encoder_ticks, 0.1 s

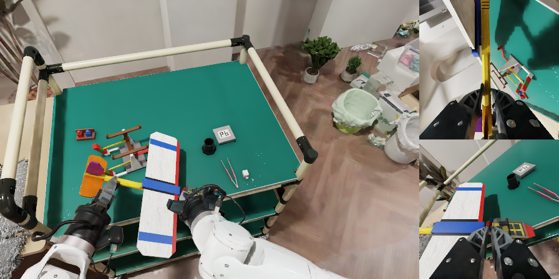R joints -67 -66 37 -109 83 0 -65, 490 -7 93, 79 17 -59, -20 -83 -51, 8. L joints 34 -24 4 -104 46 25 10, 531 170 155, 89 -42 -17, 8 52 -85, 15. Camera 183 14 767, 56 -15 -82, -24 -97 1
1282,1295,2468,808,2991,2052,1310,8,2440,1770,2092,867,2570,2335,2163,15

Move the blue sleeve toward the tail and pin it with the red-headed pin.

1281,1309,2477,783,2998,2057,1301,0,2440,1770,2092,867,2570,2335,2163,0
